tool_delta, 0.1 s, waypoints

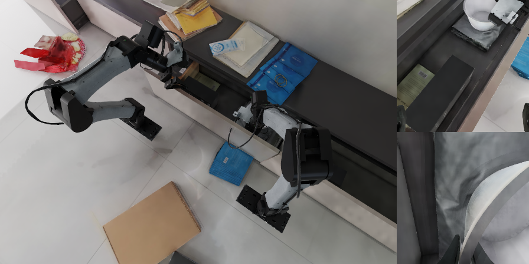R 263 826 304, 11 98 16, 54 -19 82, 8. L -55 622 443, 76 65 -1, 1 -3 -100, 97. Camera 959, 0 95 31, 100 0 0

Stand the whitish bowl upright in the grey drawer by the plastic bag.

R496500508497497500495 L500500500499500499501
